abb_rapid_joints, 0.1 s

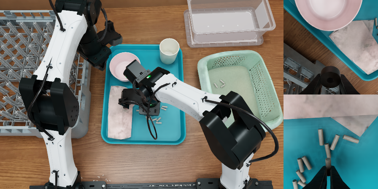R joints 43 113 77 -49 0 -43, 284 2 41, 6 6 -100, 99 -10 6, 4. L joints -10 128 125 -94 7 35, 392 157 158, -13 -11 -99, -70 -70 16, 21. Camera 9 19 868, 36 1 -93, -2 -100 -1
T_ROB_R: MoveAbsJ [42.5,112.6,76.6,-48.8,-0.2,-43.4], vmax, fine, tool0;
T_ROB_R: g_MoveTo 4.4;
T_ROB_L: MoveAbsJ [-10.3,127.6,124.7,-93.6,6.7,35.1], vmax, fine, tool0;
T_ROB_L: g_MoveTo 20.9;

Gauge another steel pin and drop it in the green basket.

T_ROB_R: MoveAbsJ [42.2,100.3,64.8,-29.1,-1.7,-32.6], vmax, fine, tool0;
T_ROB_R: g_MoveTo 0.0;
T_ROB_L: g_MoveTo 0.0;
